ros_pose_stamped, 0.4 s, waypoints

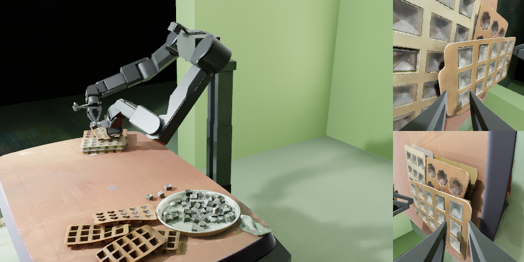R 538 -336 70, 0 68 -74, 9 -73 -67, 28. L 493 -144 71, 10 -63 -77, 6 -77 64, 29. Base. Camera 750 1871 810, -30 -89 -34, -95 32 0
right_pose: {position: {x: 0.5379, y: -0.3360, z: 0.0699}, orientation: {x: -0.931, y: -0.041, z: -0.017, w: 0.362}}
right_gripper: {position: 0.0282}
left_pose: {position: {x: 0.4928, y: -0.1444, z: 0.0708}, orientation: {x: 0.939, y: 0.044, z: 0.036, w: 0.340}}
left_gripper: {position: 0.0290}
base: {forward: 0.0000, left: 0.0000, turn_left: 0.000}

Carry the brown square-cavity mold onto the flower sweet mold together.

right_pose: {position: {x: 0.5389, y: -0.3737, z: 0.1033}, orientation: {x: -0.938, y: -0.028, z: -0.014, w: 0.346}}
right_gripper: {position: 0.0283}
left_pose: {position: {x: 0.4969, y: -0.1242, z: 0.1116}, orientation: {x: 0.937, y: 0.042, z: 0.043, w: 0.343}}
left_gripper: {position: 0.0285}
